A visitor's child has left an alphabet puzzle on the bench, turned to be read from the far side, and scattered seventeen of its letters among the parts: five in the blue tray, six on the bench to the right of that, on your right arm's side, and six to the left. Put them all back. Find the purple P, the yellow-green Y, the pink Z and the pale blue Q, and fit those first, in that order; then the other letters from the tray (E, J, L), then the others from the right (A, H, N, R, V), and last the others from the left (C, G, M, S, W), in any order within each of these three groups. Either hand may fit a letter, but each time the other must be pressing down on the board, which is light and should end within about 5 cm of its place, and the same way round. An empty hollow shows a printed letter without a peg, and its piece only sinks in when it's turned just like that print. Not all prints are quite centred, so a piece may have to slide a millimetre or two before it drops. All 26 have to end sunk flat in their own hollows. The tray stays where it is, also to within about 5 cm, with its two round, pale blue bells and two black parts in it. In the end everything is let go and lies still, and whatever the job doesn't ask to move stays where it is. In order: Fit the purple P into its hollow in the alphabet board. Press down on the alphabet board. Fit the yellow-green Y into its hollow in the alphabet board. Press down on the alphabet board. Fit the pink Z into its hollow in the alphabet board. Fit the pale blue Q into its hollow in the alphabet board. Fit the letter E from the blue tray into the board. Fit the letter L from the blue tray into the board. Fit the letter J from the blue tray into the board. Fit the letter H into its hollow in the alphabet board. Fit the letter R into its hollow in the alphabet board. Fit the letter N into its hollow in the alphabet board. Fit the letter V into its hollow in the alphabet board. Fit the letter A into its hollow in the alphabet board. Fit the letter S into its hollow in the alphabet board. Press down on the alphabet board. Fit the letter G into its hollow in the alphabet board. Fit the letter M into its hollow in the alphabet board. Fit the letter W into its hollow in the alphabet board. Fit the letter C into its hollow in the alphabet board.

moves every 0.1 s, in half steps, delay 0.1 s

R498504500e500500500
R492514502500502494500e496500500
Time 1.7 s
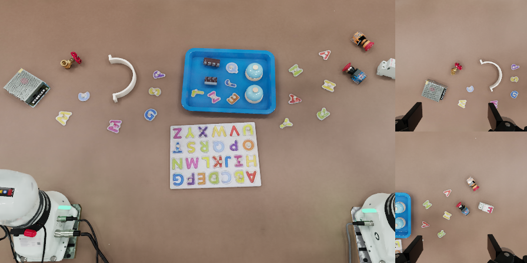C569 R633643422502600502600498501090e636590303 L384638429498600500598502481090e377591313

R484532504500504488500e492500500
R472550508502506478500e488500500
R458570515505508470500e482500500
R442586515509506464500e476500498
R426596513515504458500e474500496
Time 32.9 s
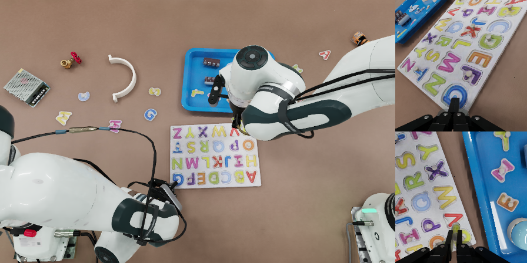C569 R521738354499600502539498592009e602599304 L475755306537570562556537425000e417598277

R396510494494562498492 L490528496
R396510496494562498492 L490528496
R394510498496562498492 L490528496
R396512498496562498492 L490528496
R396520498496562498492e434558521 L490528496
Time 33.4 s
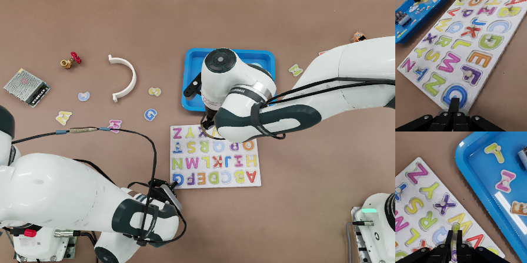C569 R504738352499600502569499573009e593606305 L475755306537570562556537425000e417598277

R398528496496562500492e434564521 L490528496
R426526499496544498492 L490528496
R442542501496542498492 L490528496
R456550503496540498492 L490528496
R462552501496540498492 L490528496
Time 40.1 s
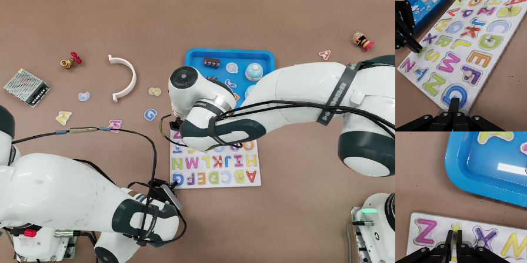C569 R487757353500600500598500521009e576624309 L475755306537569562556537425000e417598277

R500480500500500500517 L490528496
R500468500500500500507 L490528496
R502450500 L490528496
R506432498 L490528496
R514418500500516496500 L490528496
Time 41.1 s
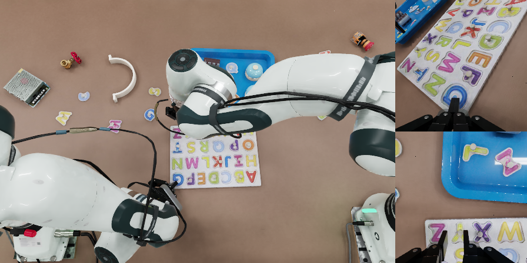C569 R487743361498600501600502493031e580619308 L475755306537569562556537425000e417598277

R569470545498550496510 L490528496
R571474545498550496500 L490528496
R571476545498550496500 L490528496
R569476545498552498500 L490528496
R569478545496552498500e532474511 L490528496
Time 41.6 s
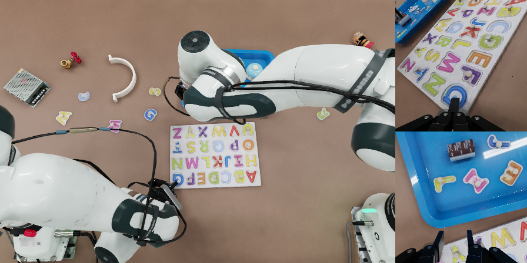C569 R496742373499600502592501461036e582618310 L475755306537569562556537425000e417598277

R569480545496552498500e532474513 L490528496
R567488545496552498500 L490528496
R565494543496550500500 L490528496
R557510531496548500500 L490528496
R544522521498544500500 L490528496
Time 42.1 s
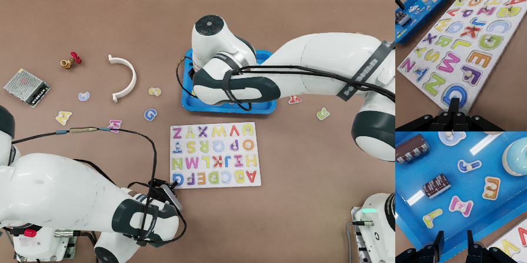C569 R504742383500600501576501435036e583618313 L475755306537569562556537425000e417598277

R532528513498536498500 L490528496
R522532506500532500500 L490528496
R514528502500530500500 L490528496
R510522500502526500500 L490528496
R510516500502524500500 L490528496
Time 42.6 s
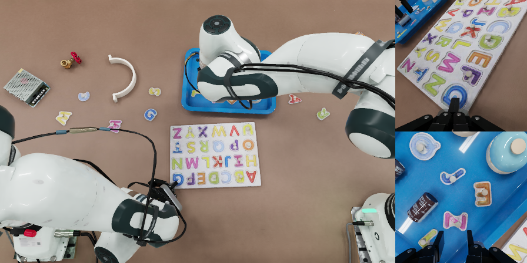C569 R507749385500600499560499420036e582620314 L475755306537569562556537425000e417598277

R508508500502518500500 L490528496
R508506498502516500500 L490528496
R508506498502514500500 L490528496
R506510498502516500500 L490528496
R508506498502512500500 L490528496
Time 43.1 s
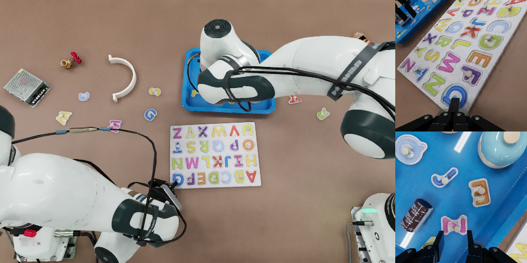C569 R507753385500600499550499414036e581622315 L475755306537569562556537425000e417598277

R508502498502508498500 L490528496
R508496498 L490528496
R506492498 L490528496
R504490498 L490528496
R506490500 L490528496
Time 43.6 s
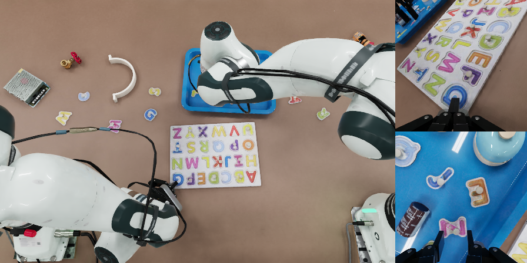C569 R508753385500600499548499412036e580622314 L475755306537569562556537425000e417598277

R504490498 L490528496
R504492498 L490528496
R504494496 L490528496
R504494496 L490528496
R506494496 L490528496
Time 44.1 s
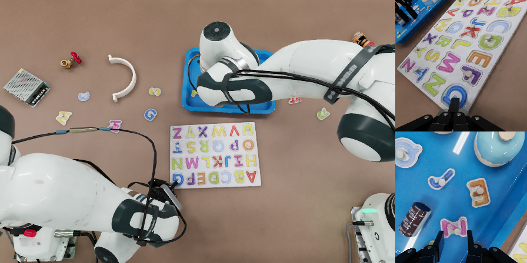C569 R508753385501600500548500412036e580622314 L475755306537569562556537425000e417598277

R506494496 L490528496
R506496494 L490528496
R506496494 L490528496
R504498494 L490528496
R502500496 L490528496
L490528496
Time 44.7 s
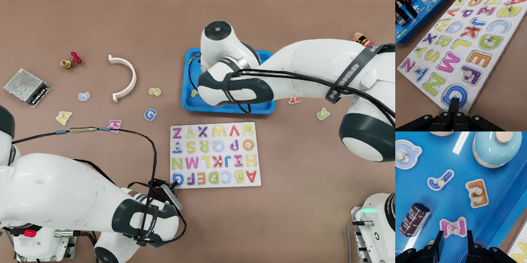C569 R508752385501600500548500412036e580621314 L475755306537569562556537425000e417598277

L490528496
L490528496
L490528496
R498512498 L490528496
R496522498 L490528496
R496528500 L490528496
R496530504 L490528496
R494528508 L490528496
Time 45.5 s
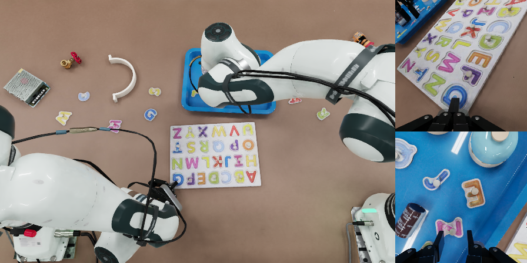C569 R509754383501600499548498412036e580622314 L475755306537569562556537425000e417598277

R492524510 L490528496
R492520512 L490528496
R490516512 L490528496
R490516512 L490528496
R492514510 L490528496
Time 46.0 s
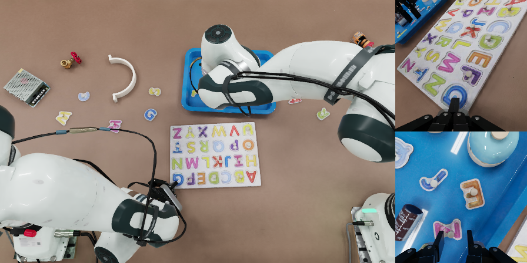C569 R509755383501600499548499412036e580622314 L475755306537569562556537425000e417598277

R492512510 L490528496
R494506508 L490528496
R494502506 L490528496
R494498506 L490528496
R498498502 L490528496
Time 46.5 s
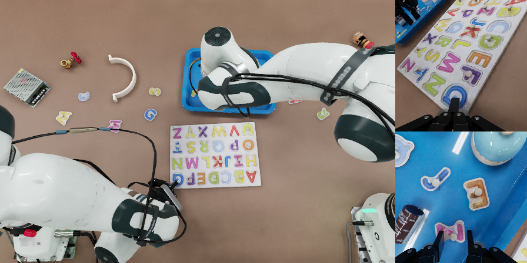C569 R508757384501600500548500412036e579624314 L475755306537569562556537425000e417598277

L490528496
R502498498500498500464 L490528496
R502500498500498500464 L490528496
R502498498500498500465 L490528496
R502498498500498500481 L490528496
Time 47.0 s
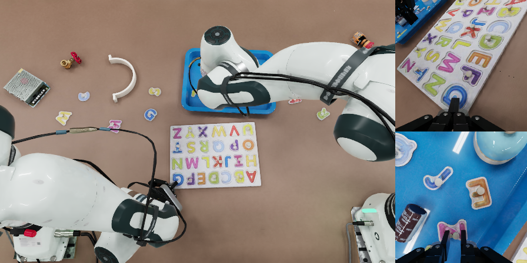C569 R508757385500600500548500412009e579624315 L475755306537569562556537425000e417598277

R502484498500498500492 L490528496
R504468498500498500492 L490528496
R502454498500500500492 L490528496
R504440496 L490528496
R506432492498482498492 L490528496
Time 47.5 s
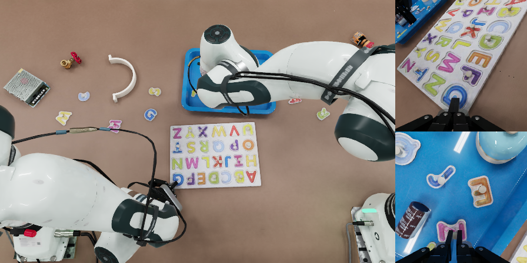C569 R506754385499600501548501412009e580623314 L475755306537569562556537425000e417598277

R508430488498466496492 L490528496
R506432484500452496492 L490528496
R504438480500446496492 L490528496
R508456482502422494492 L490528496
R514470488502400494492 L490528496
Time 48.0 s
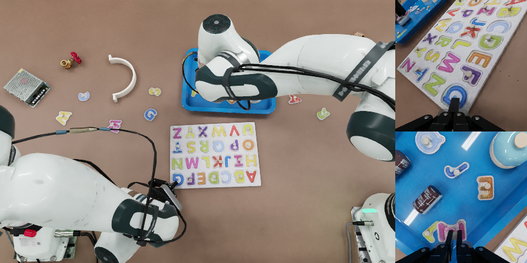C569 R504744383497600499571501430009e583619313 L475755306537569562556537425000e417598277

R510476484502404494492 L490528496
R502474480502420494492 L490528496
R494470472504432494492e520484508 L490528496
R485470464504438494492e516486504 L490528496
R481472462504440494492 L490528496
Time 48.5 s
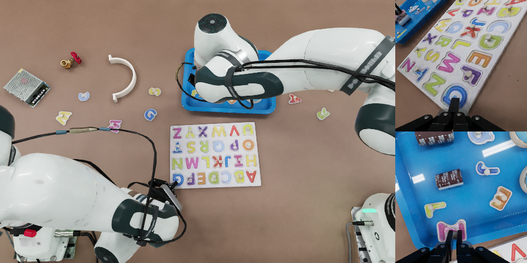C569 R500742378497600499598502479009e585617315 L475755306537569562556537425000e417598277

R483478464504442494492 L490528496
R483482468504442494492 L490528496
R483486468504442494492 L490528496
R483488468504442494492 L490528496
R482490470504442494492 L490528496
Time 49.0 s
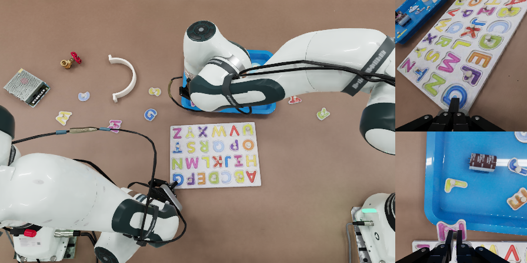C569 R494740371497600498599503512009e585617315 L475755306537569562556537425000e417598277

R480494472506442494492 L490528496
R478496472506442494492 L490528496
R478498474506442494492 L490528496
R476500474506442494492 L490528496
R474502476506442494492 L490528496
